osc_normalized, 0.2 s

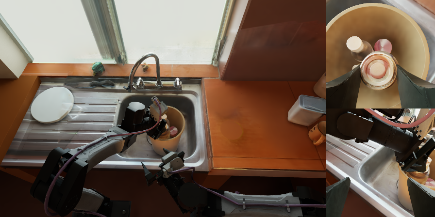R 151 22 219, 80 59 2, 59 -80 -3, 87. L 338 10 111, 55 -66 -51, -77 -64 0, 51. Camera -81 -29 872, 55 4 -83, 4 -100 -2

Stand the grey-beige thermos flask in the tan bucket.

[0.000, 0.000, 0.000, 0.000, 0.000, 0.000, -1.00, 0.000, 0.000, 0.000, 0.000, 0.000, 0.000, -0.52]
